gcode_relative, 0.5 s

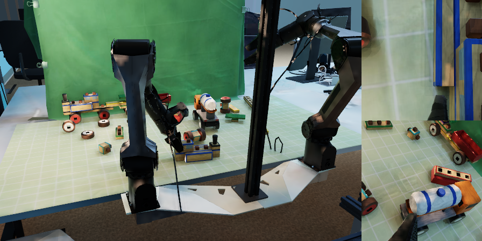R 280 -186 335, 60 61 -52, 80 -51 33, 99. L 174 129 59, -6 -50 -86, -99 14 -1, 51. Camera -689 424 499, 88 -31 -36, -33 -94 0

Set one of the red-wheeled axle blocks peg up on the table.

T1 G91 G1 X16.5 Y29.5 Z-42.2 A1.3 B20.7 C-4.8 S99.8
T2 G91 G1 X0.7 Y4.2 Z7.6 A-0.1 B-0.2 C0.2 S52.5
